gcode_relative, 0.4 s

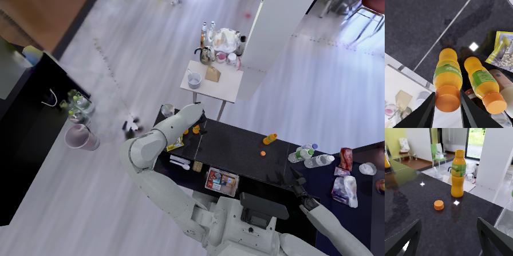R 400 -252 116, 75 64 -18, 65 -76 0, 72. L 511 361 183, -1 0 -100, -64 77 1, 31. Camera 117 264 1340, 29 9 -95, 30 -95 0

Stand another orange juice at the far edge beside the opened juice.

T1 G91 G1 X0.0 Y0.0 Z0.0 A0.0 B0.0 C0.0 S72.2
T2 G91 G1 X0.6 Y-10.2 Z-1.7 A-0.1 B-0.1 C0.0 S0.0
